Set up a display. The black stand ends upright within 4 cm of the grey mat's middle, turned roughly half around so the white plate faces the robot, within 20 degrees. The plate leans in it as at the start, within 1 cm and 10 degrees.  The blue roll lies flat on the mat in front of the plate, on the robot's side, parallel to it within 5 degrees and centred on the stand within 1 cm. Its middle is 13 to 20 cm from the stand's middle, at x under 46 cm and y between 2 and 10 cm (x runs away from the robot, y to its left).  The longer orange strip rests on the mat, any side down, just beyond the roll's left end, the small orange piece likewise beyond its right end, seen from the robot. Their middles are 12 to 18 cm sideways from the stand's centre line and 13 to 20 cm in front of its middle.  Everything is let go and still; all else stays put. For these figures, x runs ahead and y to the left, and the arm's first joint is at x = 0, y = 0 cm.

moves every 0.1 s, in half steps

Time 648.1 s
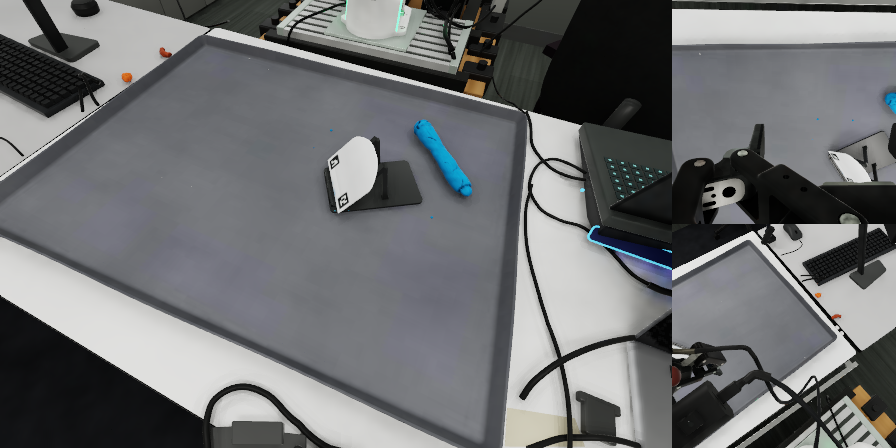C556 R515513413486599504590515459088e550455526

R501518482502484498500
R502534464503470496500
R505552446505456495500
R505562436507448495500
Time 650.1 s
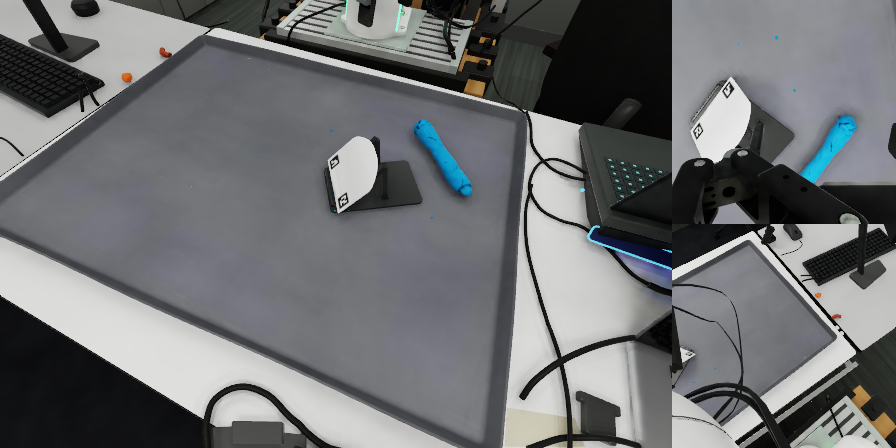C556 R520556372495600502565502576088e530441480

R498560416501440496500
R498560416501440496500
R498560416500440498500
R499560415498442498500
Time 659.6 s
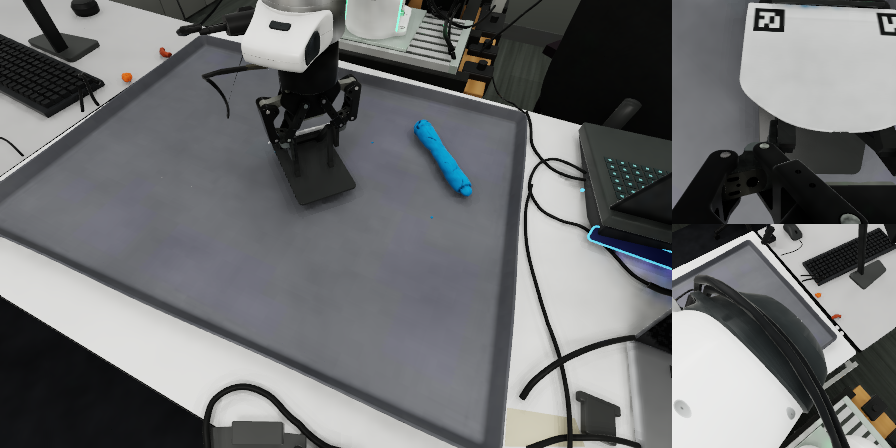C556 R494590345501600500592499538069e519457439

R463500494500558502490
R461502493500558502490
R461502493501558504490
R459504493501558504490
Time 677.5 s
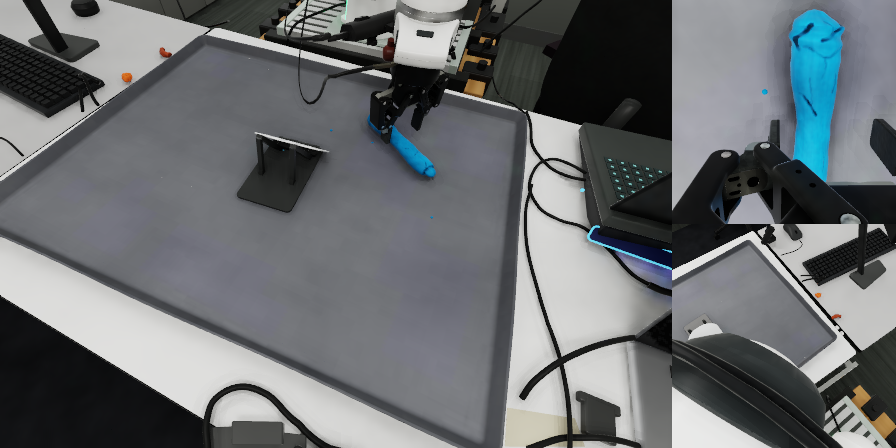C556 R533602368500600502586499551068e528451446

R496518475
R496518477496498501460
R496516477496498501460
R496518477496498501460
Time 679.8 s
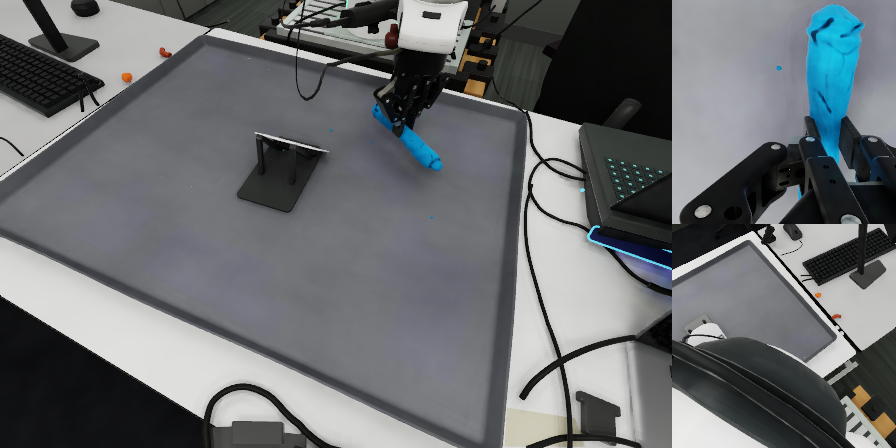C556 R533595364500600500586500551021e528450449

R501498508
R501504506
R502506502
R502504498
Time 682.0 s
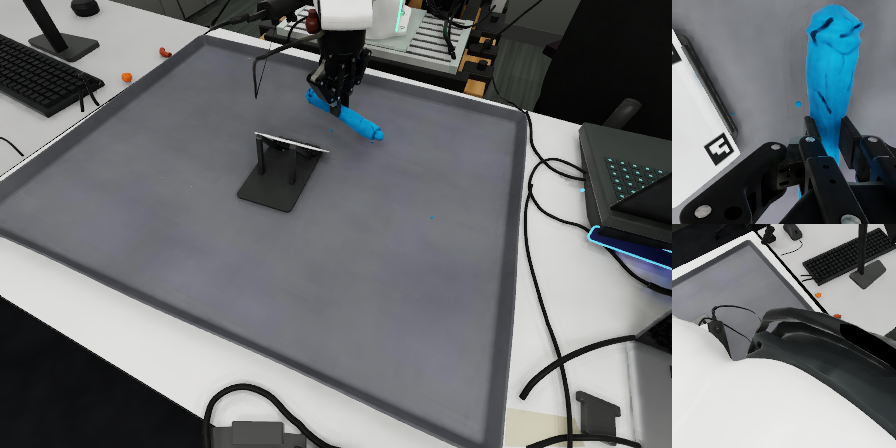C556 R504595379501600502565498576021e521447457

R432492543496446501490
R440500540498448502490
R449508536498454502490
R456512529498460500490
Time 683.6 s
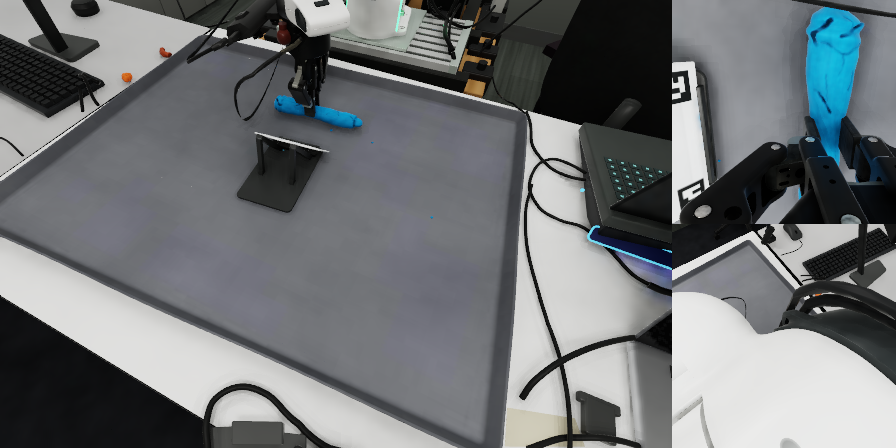C556 R492602386501600501533499594021e517448455

R494508499
R494508499
R494508499
R494508499
R494506499
R494506499
R494504499
R494504499
R494504499
R494504499
R494504499
R494504499
R494504499
R494504499
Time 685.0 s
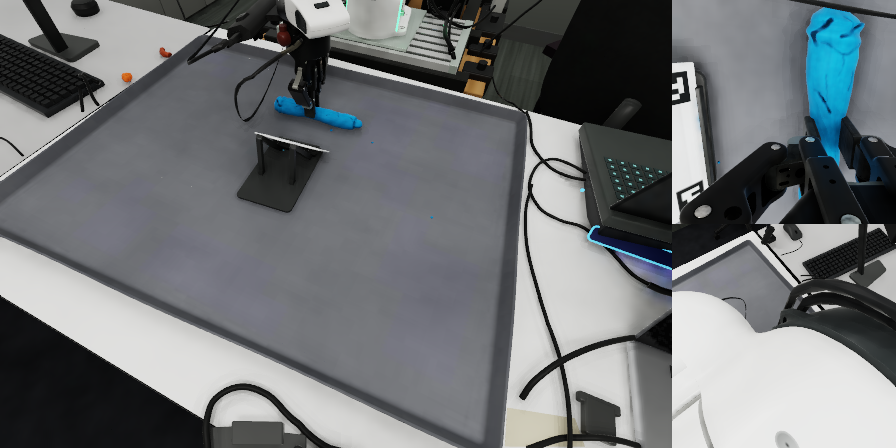C556 R492603386501600500533499594021e517448455

R494502499500500502525
R494502499500500502525
R494502499500500502525
R498502502502500500516
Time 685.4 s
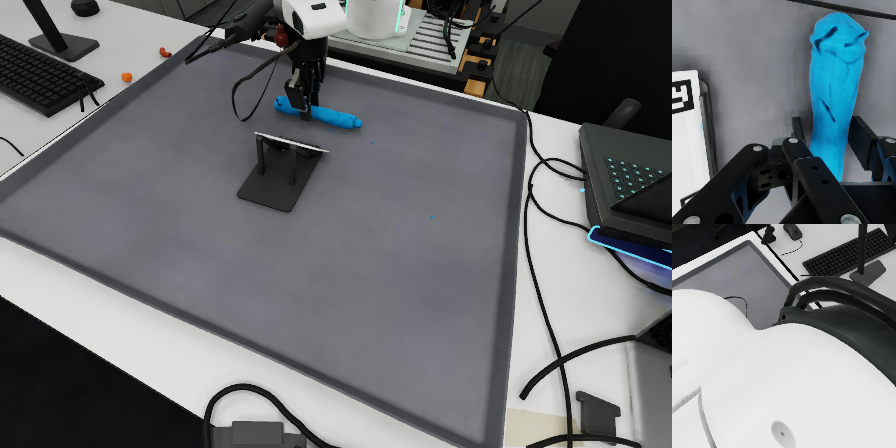C556 R490603386500600500534500594043e516448454

R502472502502500500507
R502442502
R484424509
R466410522
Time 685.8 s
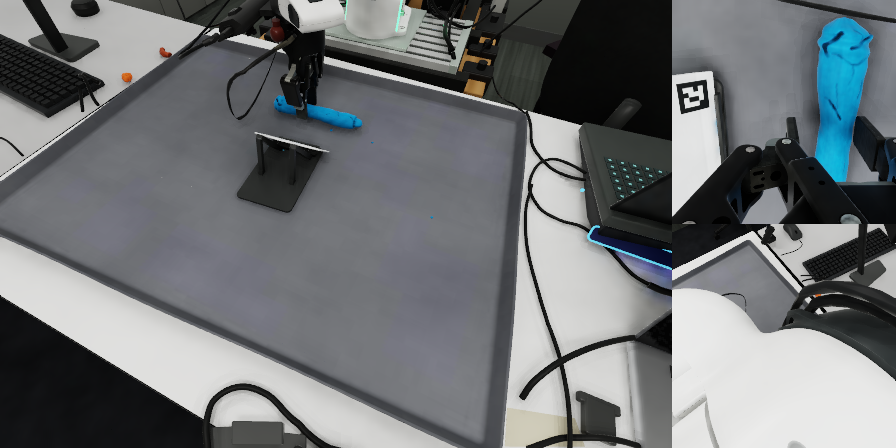C556 R488599385500600499534501594046e517447456

R443422535
R427442544504498501500
R423464548506498503500
R421478547506498501500
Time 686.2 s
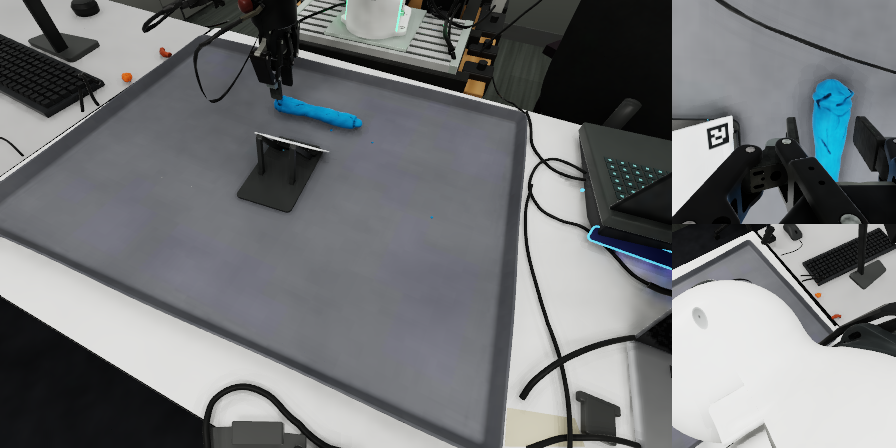C556 R476592389498600498534502594046e516445463

R423484546506498501500
R422486541506498501500
R422490539506498501500
R421492537508498501500
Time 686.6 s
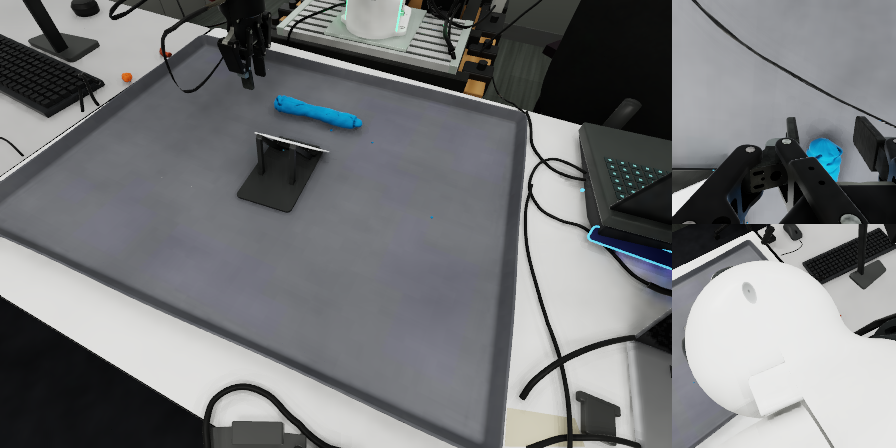C556 R463591394497600498534503594046e514445464

R421496537508498499500
R421496535508498499500
R419498535506498499500
R419498533506500499500
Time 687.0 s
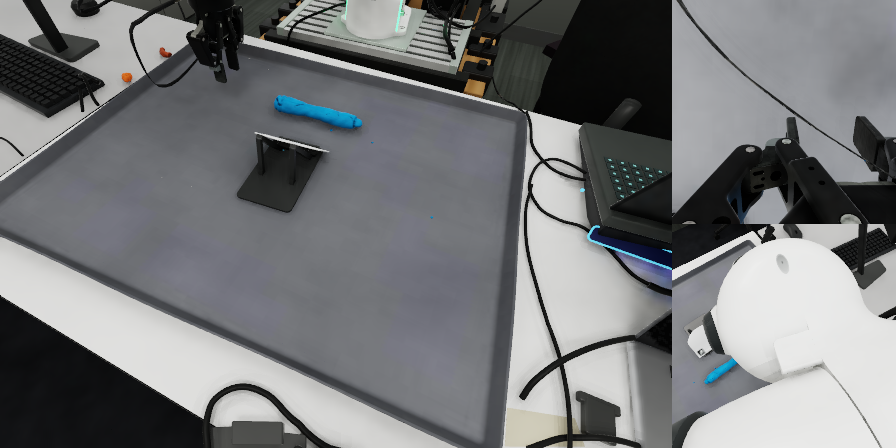C556 R449591399495600499534503594046e510447463

R419498533506500499500
R422496531507500497500
R422496531507498497500
R422496529505498497500
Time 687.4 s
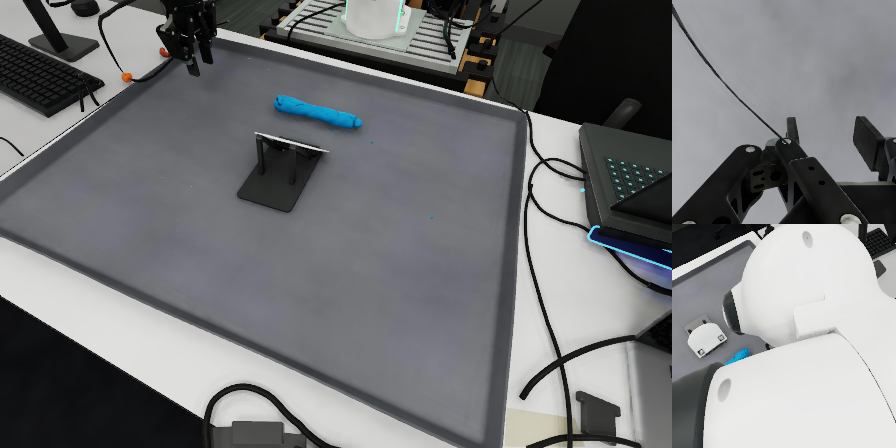C556 R435591405493600500533502594046e505448461

R422498527
R423498525505500497500
R423498523
R423498521
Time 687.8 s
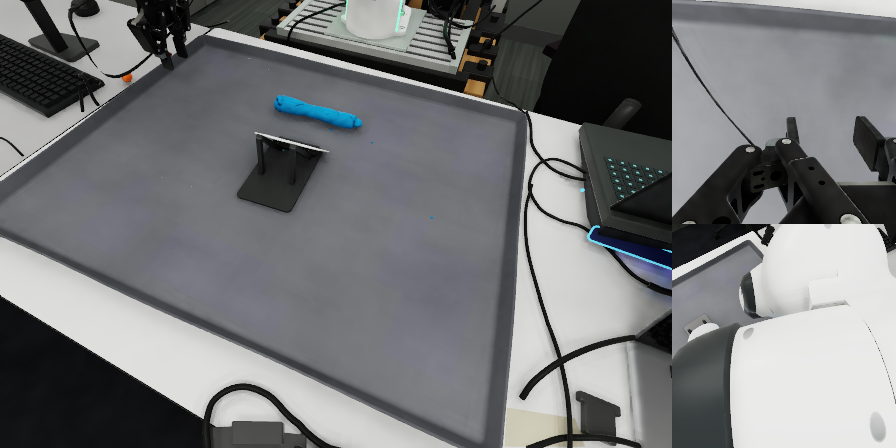C556 R420591410492600501533501594046e500451460

R423498521
R423498521503502496500
R421498521
R424498519
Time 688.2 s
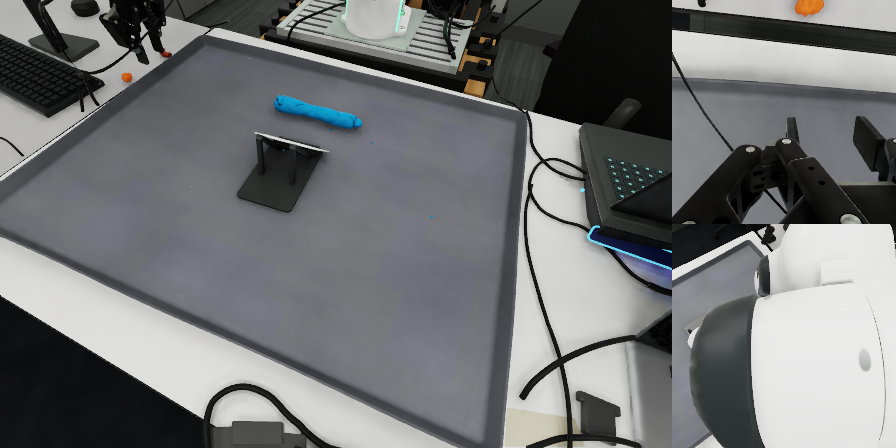C556 R407591415490599502533501594046e494454458

R424498519
R424498517
R448498507
R457500503501500494500
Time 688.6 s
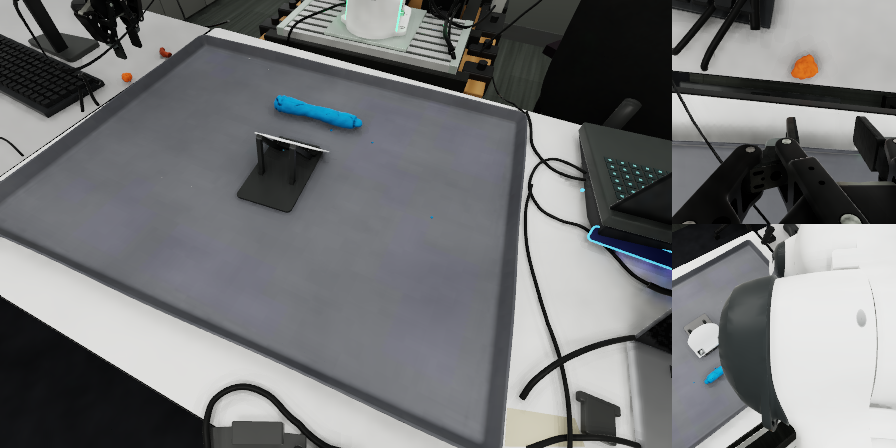C556 R394592420490599503533500594046e488458457

R466502498
R470502499
R476502498499502494500
R485508495499502494500
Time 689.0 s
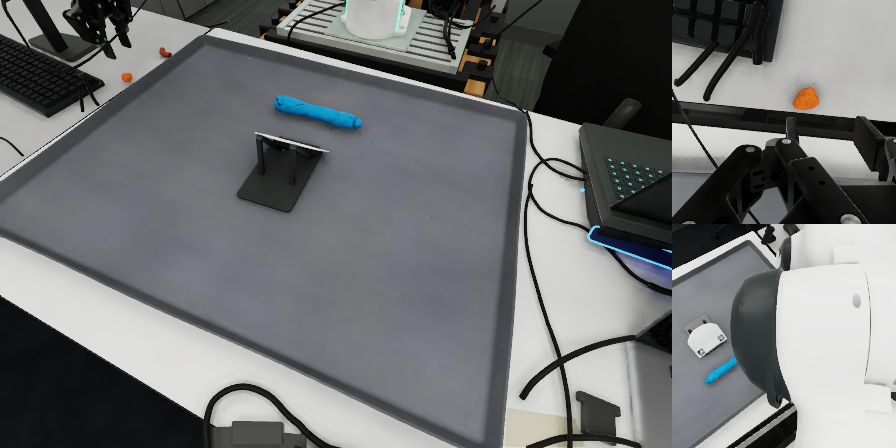C556 R388593421489599504533500595046e484461456

R495512491499502494500
R502514488499502494500
R504512487497502493500
R504512487497502493500
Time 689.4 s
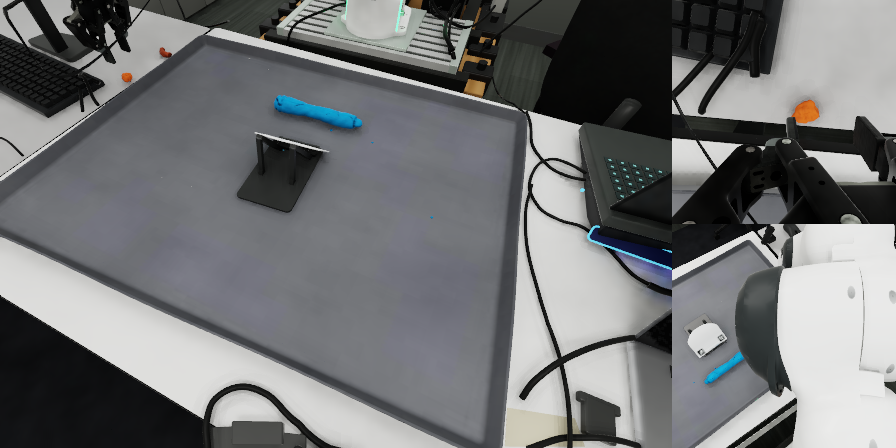C556 R386596422489599505533499594046e482463455

R502510486497502495500
R502510486
R505504485
R507500483
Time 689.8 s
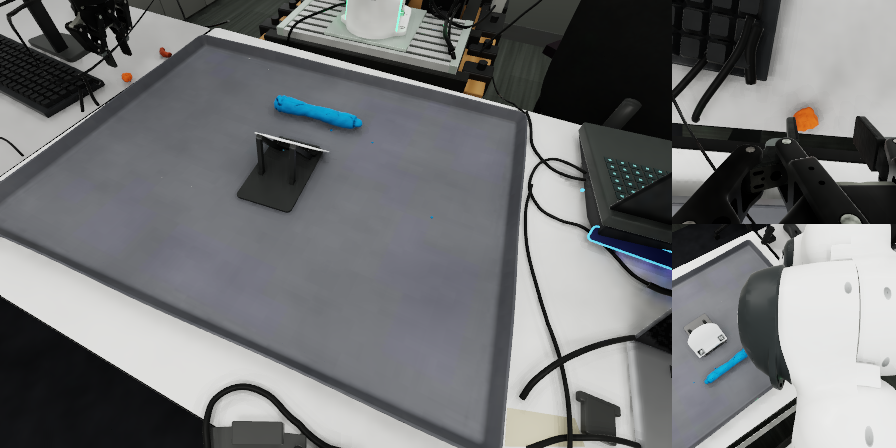C556 R385598423490599505533498594046e481464454

R507496481494500497500
R510492479494500497500
R510492479494502497500
R509492481
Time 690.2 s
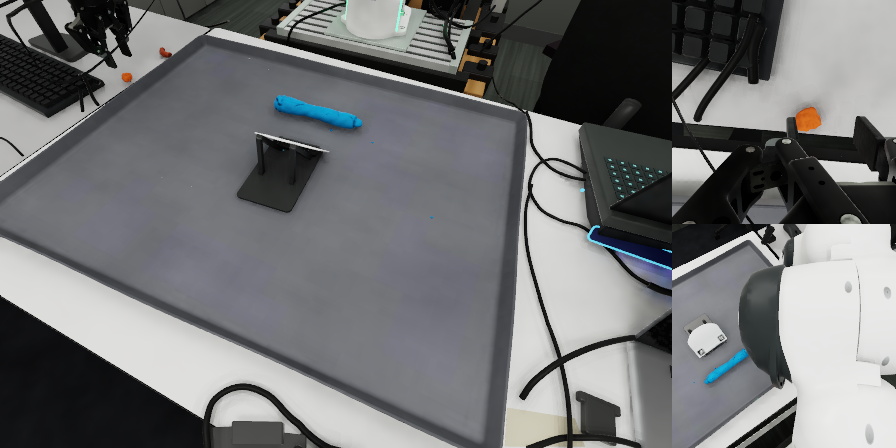C556 R385598422490599505533499594046e480465454

R509492485
R508494491
R507494497
R506494501
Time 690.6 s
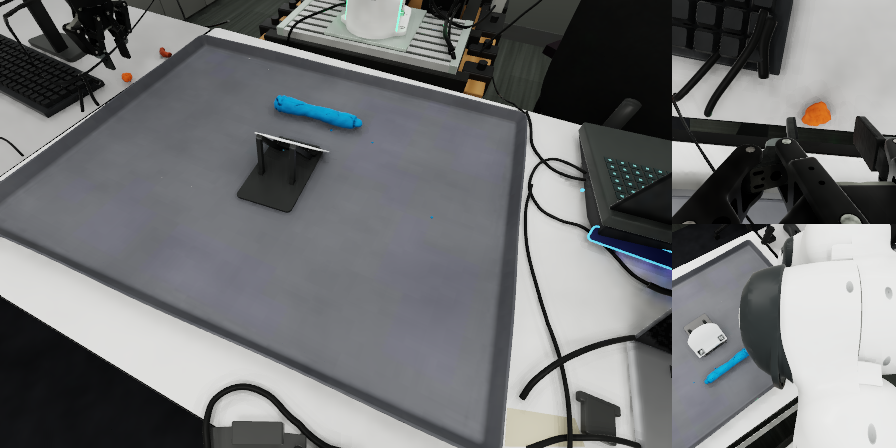C556 R385598420491600503533500594046e480465454

R506494503
R506494503
R506496501
R506496501
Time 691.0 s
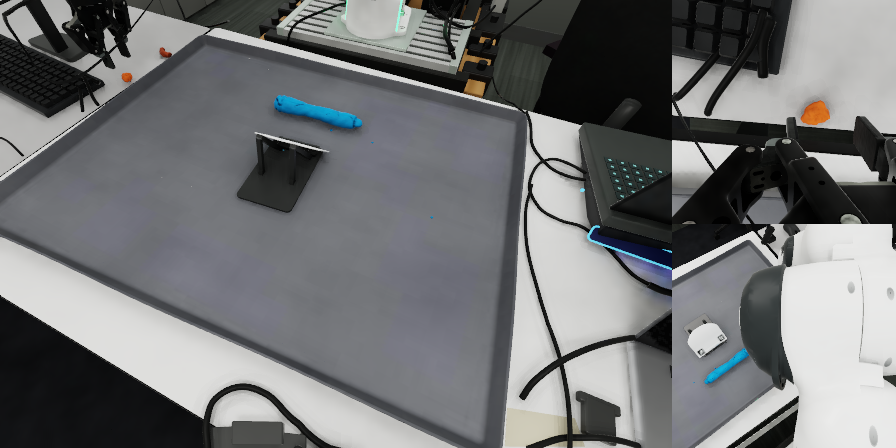C556 R386598420491600503534500594046e481464455

R506498501
R504500503
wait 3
R500520500
R500538498
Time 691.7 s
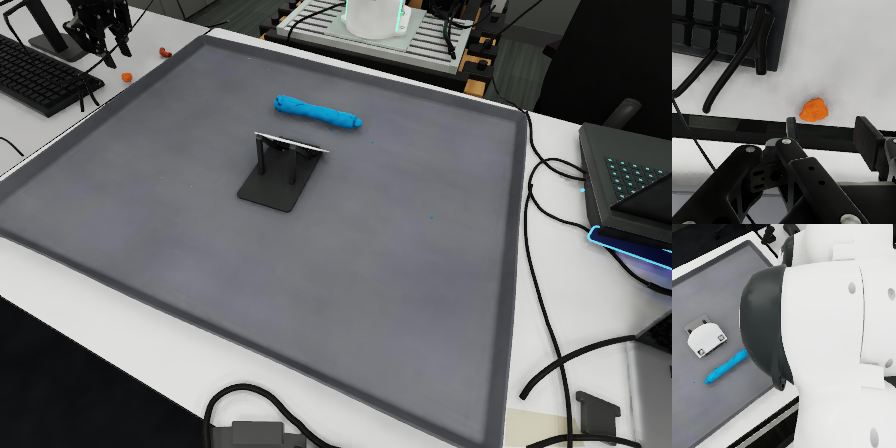C556 R386598421492600503534500594046e481464455

R496548497
R490552496
R485550495
R481546495
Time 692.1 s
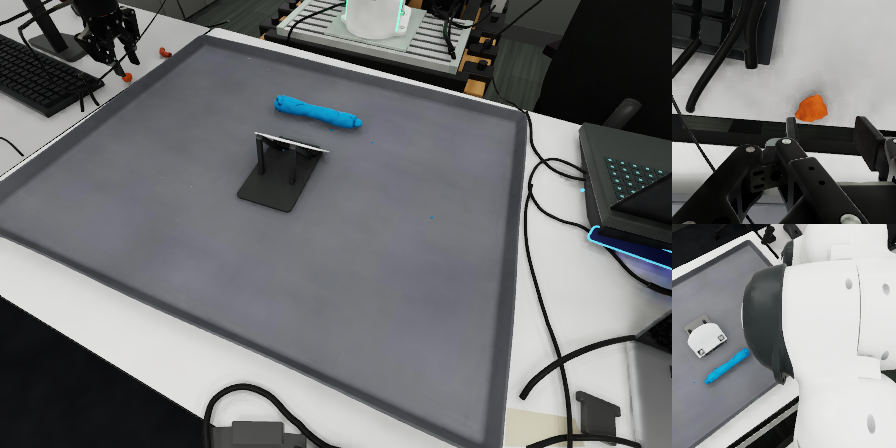C556 R388603421494600504534498594046e479466454

R479536492
R477530492
R477524492
R475520492
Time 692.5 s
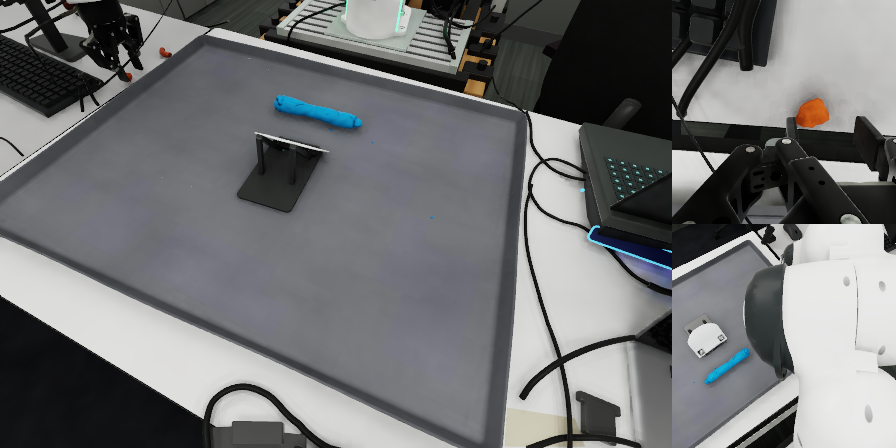C556 R388606422494600504534498594046e478467453

R475518490
R477516490
R477514490499498506460
R477514490499498506460
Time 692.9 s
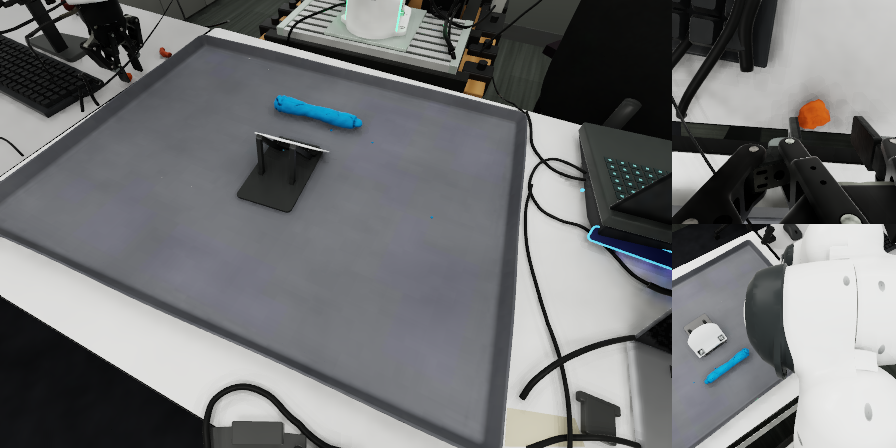C556 R388606421494600504534498594038e477468453

R477514490499498506460
R481514493499498504467
R487512496500498502477
R492508499500500502482
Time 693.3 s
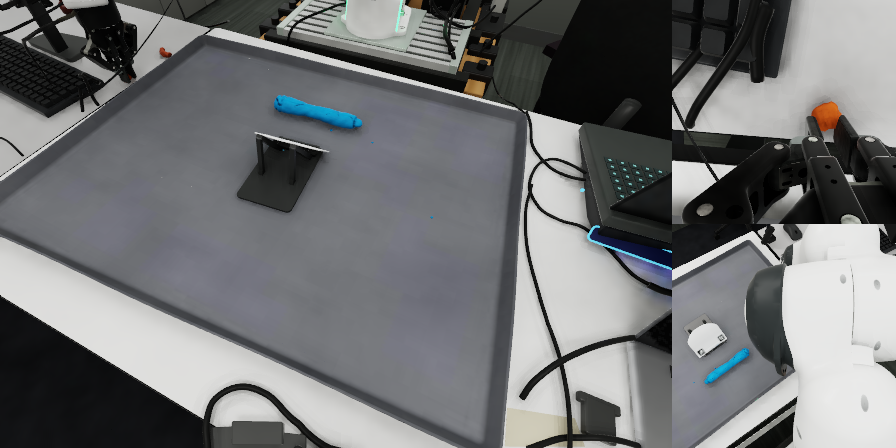C556 R386607420492600504533499594018e477469452

R494504499500500502482
R496506499500500500482
R498490500
R500474500
R504454499
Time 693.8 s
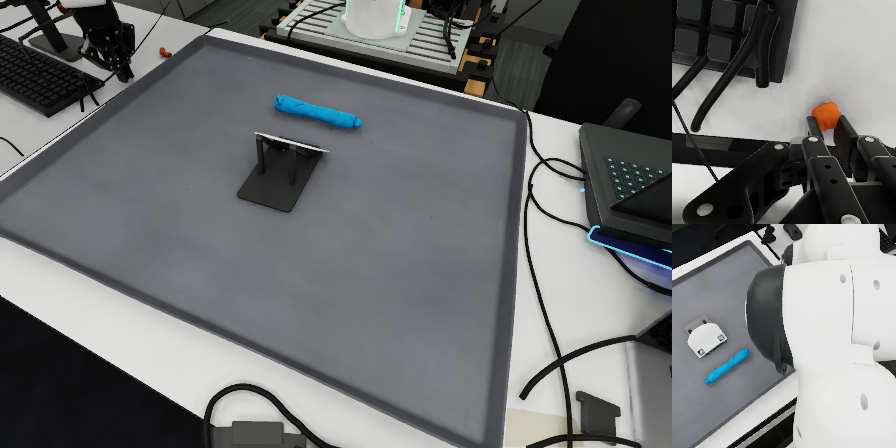C556 R385607420491600503533500594018e477469452

R510434500
R516418503
R525406506
R529420509
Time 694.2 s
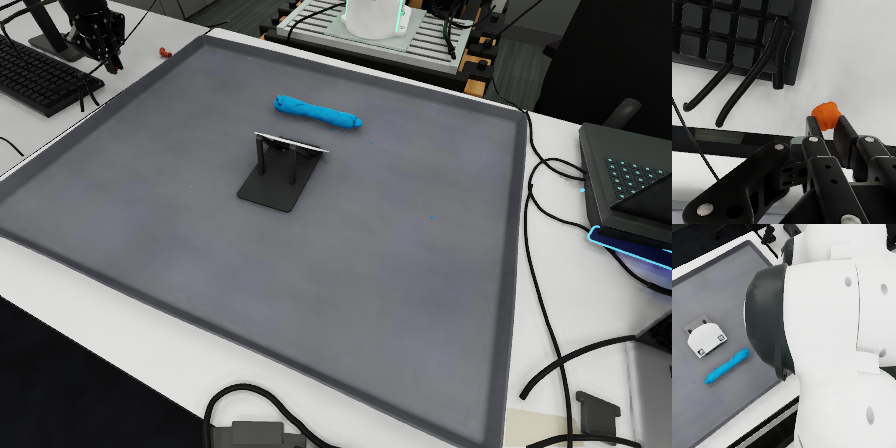C556 R383599418490599501533502594017e478467454

R530442513505500495490
R531464518505500495490
R531476520507500495490
R533480520507500495490
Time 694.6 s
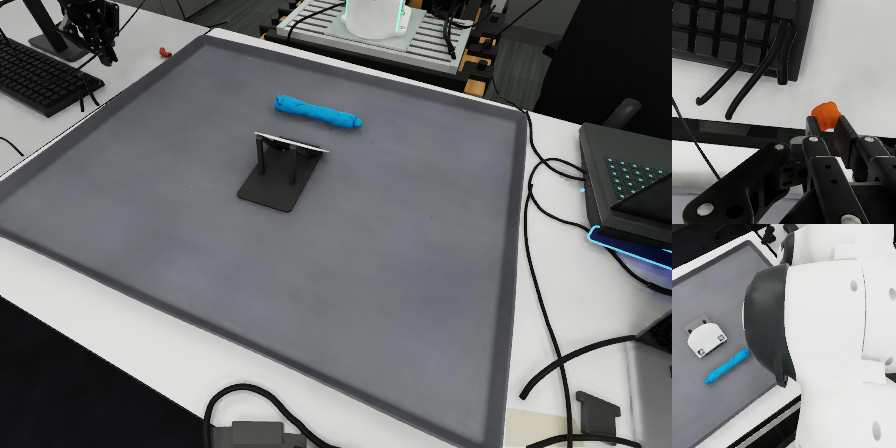C556 R383596418490599501533503594017e480465455

R531480520507500495490
R528478517505500497490
R518480511
R511486506
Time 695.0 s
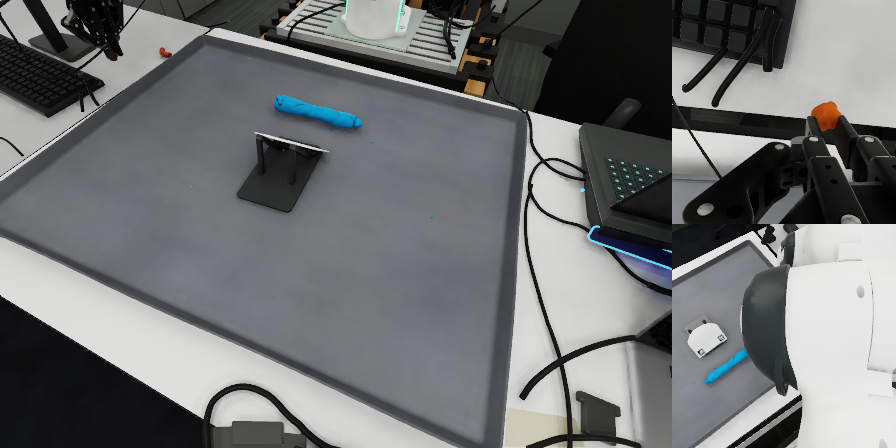C556 R386594420492600503532500595017e482463456

R506496501
hold
R498506498
R494506499
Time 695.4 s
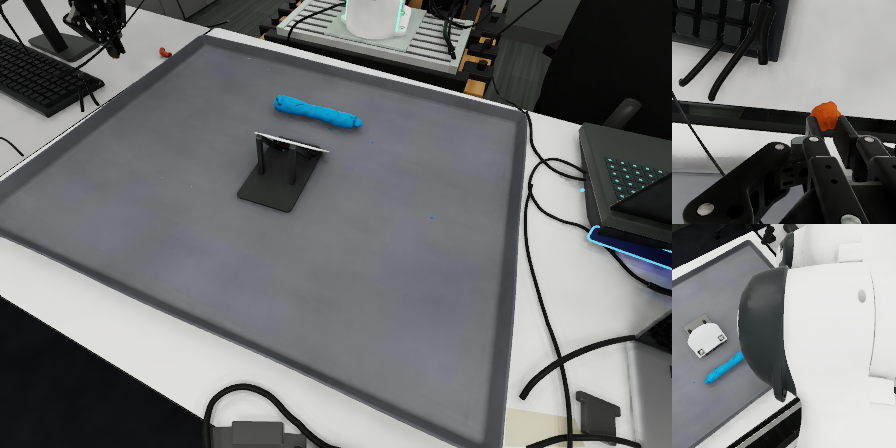C556 R388593420492600503533500594017e483461456

R492504499
R492504499
R492504499
R492504497
R492504497
R492504497
R518504489
R542502483
R567502475
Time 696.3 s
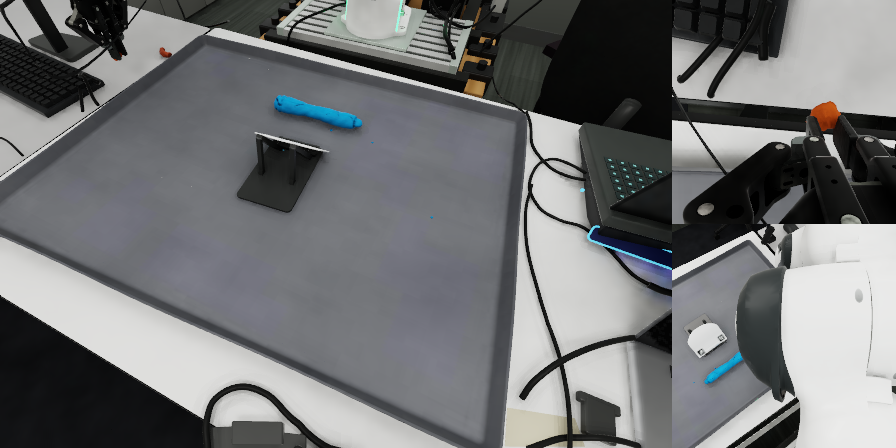C556 R389594419492600504533499594017e484461456

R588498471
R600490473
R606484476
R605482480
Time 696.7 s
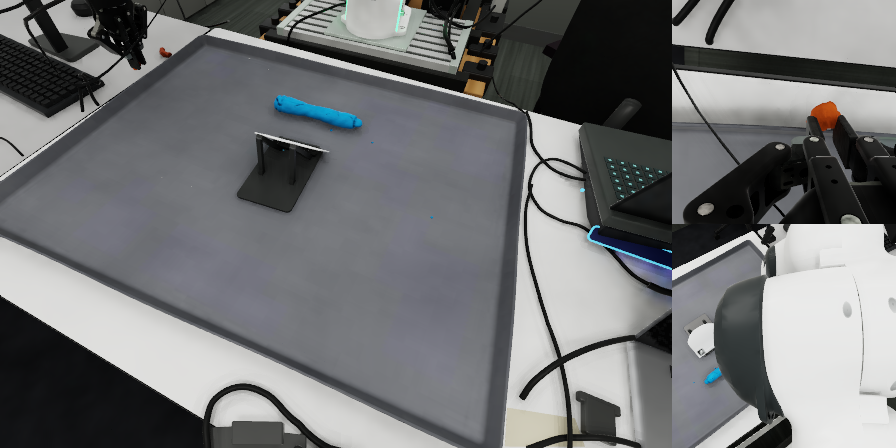C556 R401595414492600505533498594014e488459455

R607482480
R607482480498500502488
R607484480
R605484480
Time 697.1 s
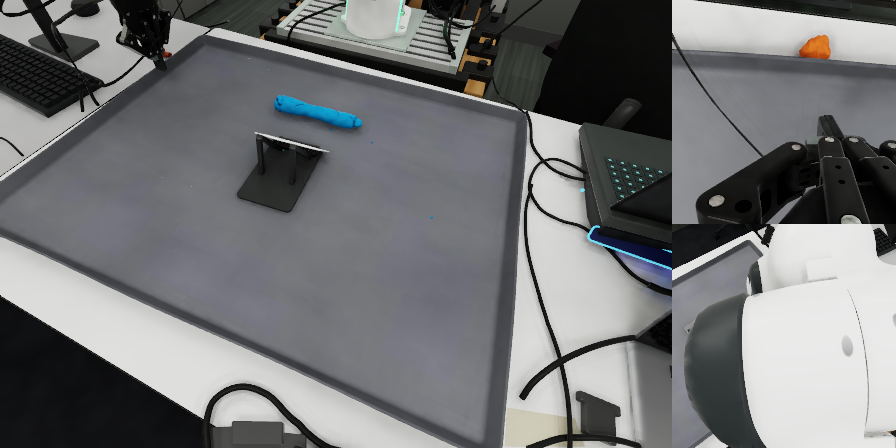C556 R415595410492600505533497594000e494455456

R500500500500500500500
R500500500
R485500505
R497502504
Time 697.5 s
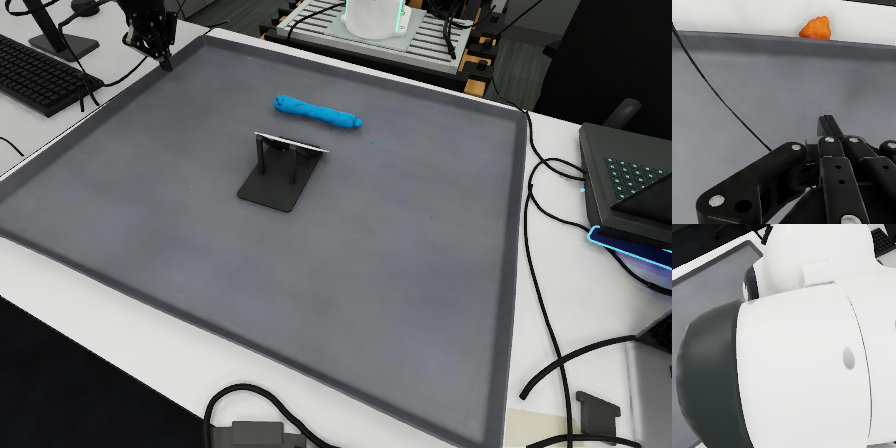C556 R416595409492600506534497594000e495454456

hold
hold
hold
R476500508499500496540
R453502516495504493540
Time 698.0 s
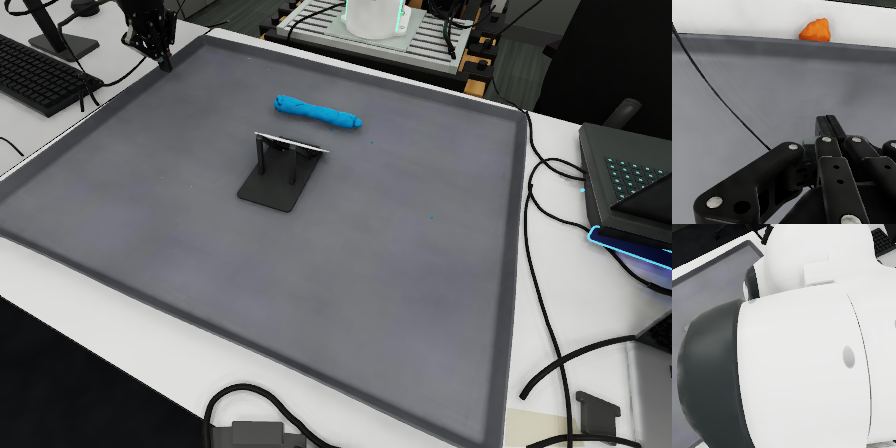C556 R415595410492600506534497594008e495454456

R435502521493504491540
R434504519494504489533
R445504513494504489524
R463506502494502489514
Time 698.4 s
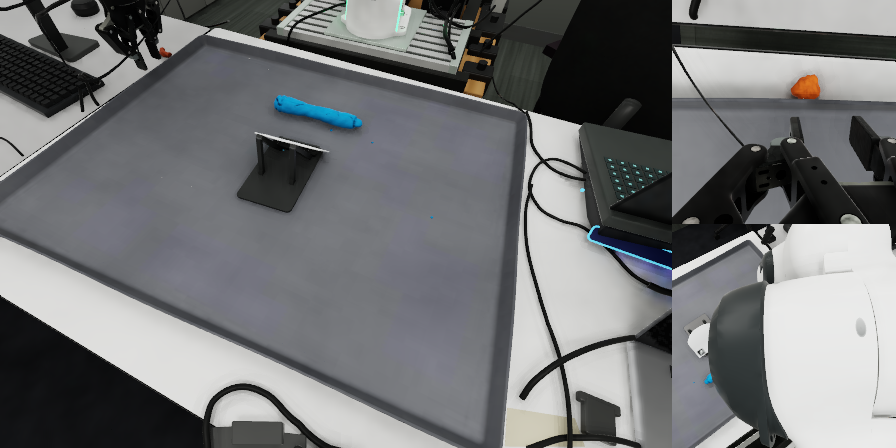C556 R405595414494600505537498593043e490457457

R472506495493500491505
R479504492493500491500
R483502493493500491500
R485502495493500491500
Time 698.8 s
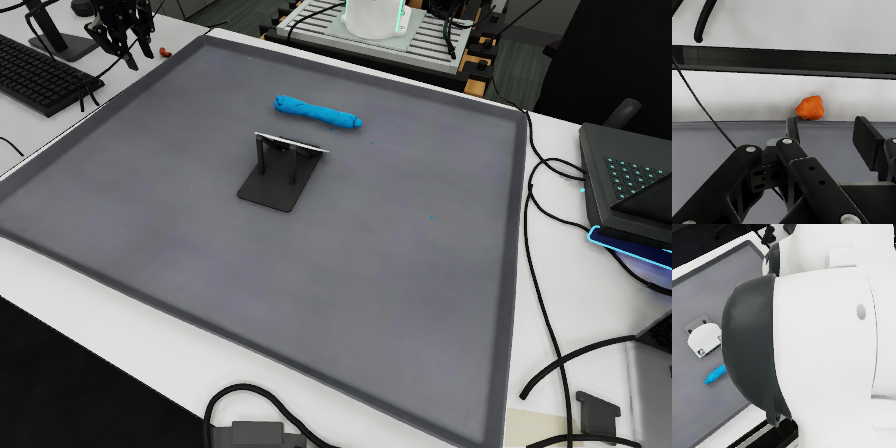C556 R401595415496600504539498592045e487459456

R487502496493500491500
R486502498493500491500
R487502496493500493500
R491500494493498493500
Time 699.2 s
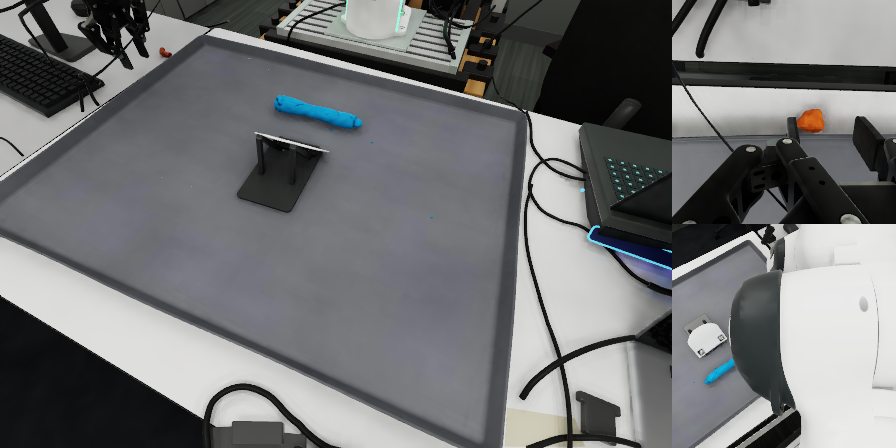C556 R398595416498600503540498592045e485460457

R497500491495498493500
R504500490495498493500
R506500489495498495500
R506500491495498495500
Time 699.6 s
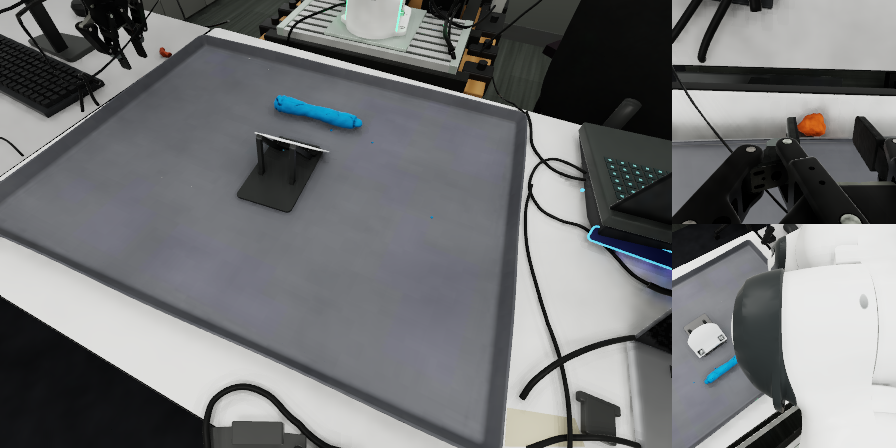C556 R397595416498600503539498592045e485460457

R506500491495498495500
R505500495495498495500
R503500496
hold
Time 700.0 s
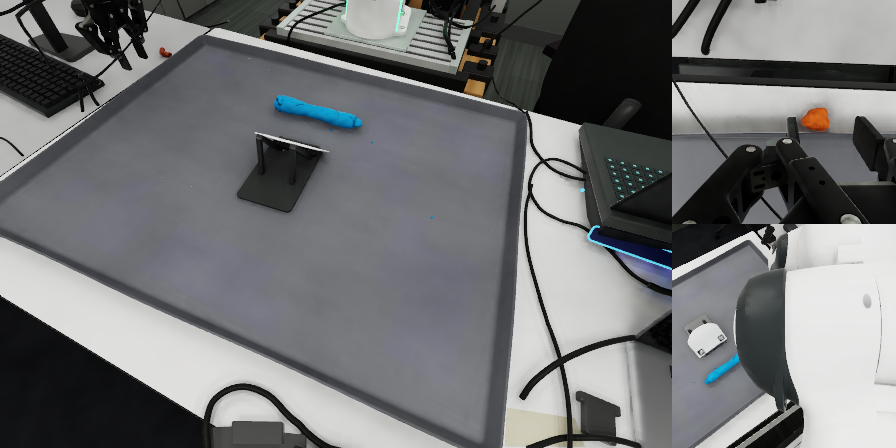C556 R398595415500600500539500592045e484460457

hold
hold
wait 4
R500514502496500487500
R498530502490502474500
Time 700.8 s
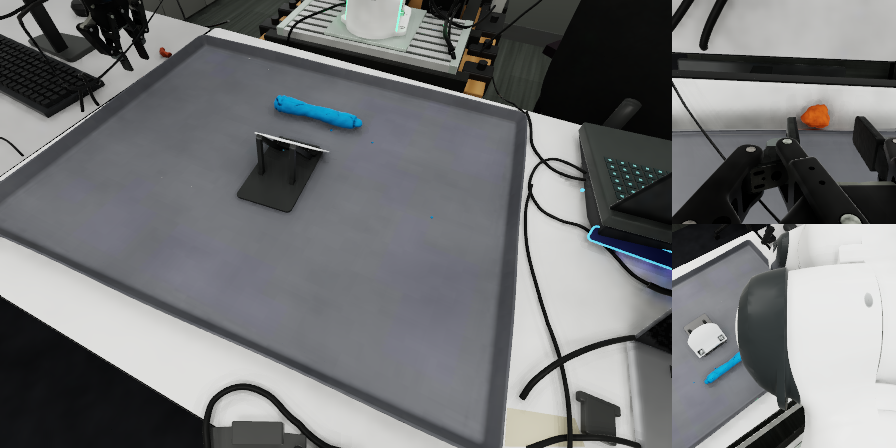C556 R399596415504600499539499592045e483461457

R496540501490502476500
R490548500493500483500
R492544497495500491500
R499538492
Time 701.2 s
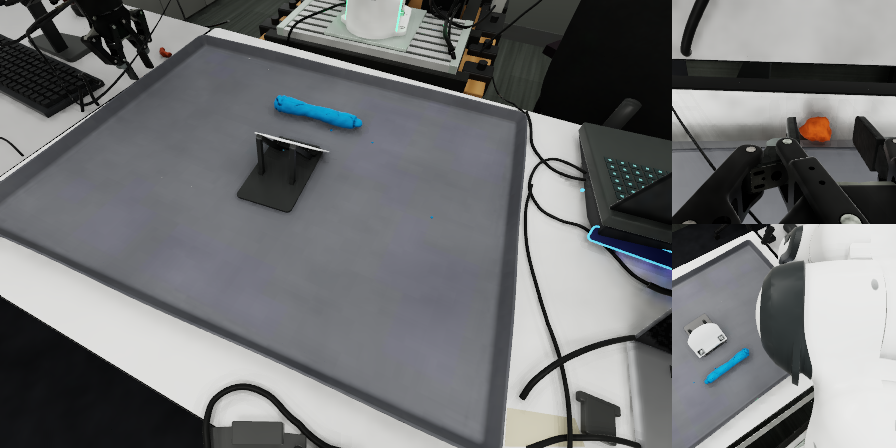C556 R399602416513599495539499592045e477465457

R504524490
R503516492
R501508496
R498506498
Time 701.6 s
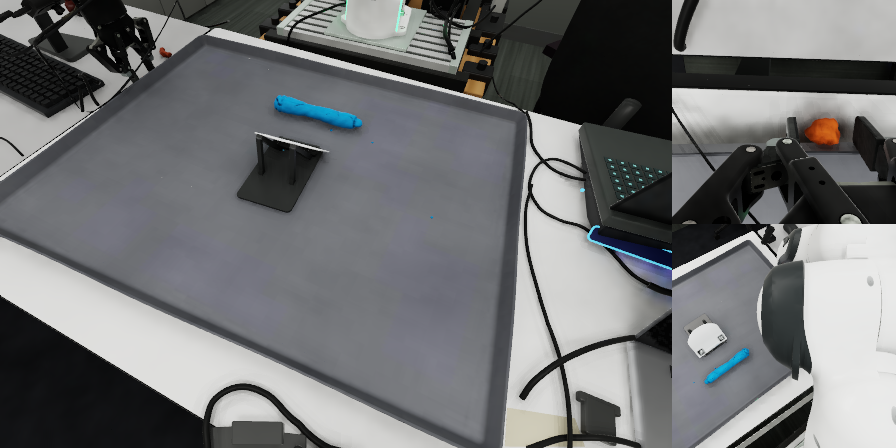C556 R400605414515599495539499592045e476467457

R496504499
R496504499
R496504499
R496504499
R496504499499500504460
R496504499499500504460
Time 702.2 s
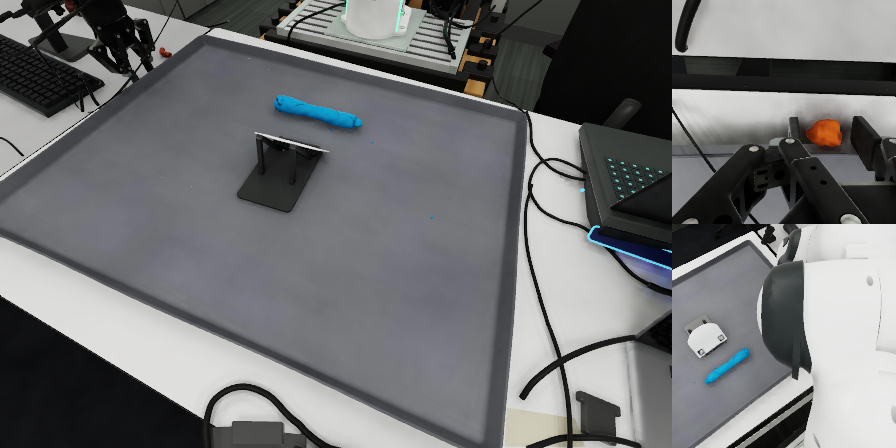C556 R399605414514599495539499592037e476467457

R498504500500500502460
R502502502502500502468
R502500502502500500477
R504500503502500500481
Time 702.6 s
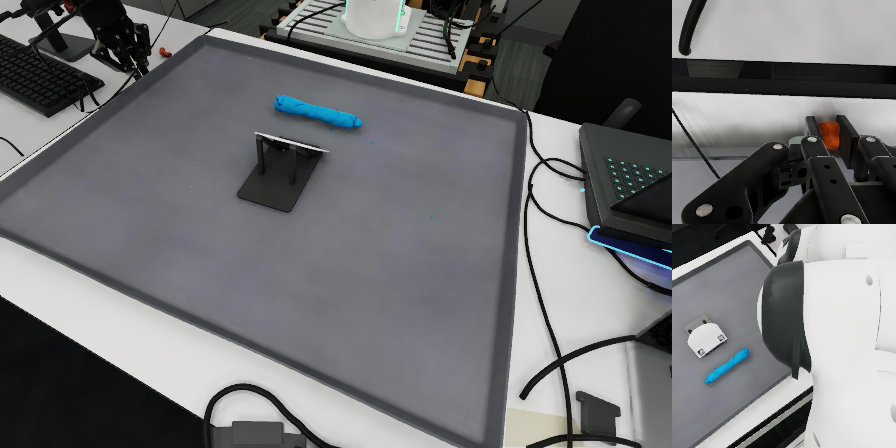C556 R399605414514599494539500592019e476467457

R504500503502500500481
R504500503502500500481
R499498504
R495496505
R493486507
R488474508
R486456510503500505490
R486438512505500509490
R488424512506500511490
R494416513510500514490
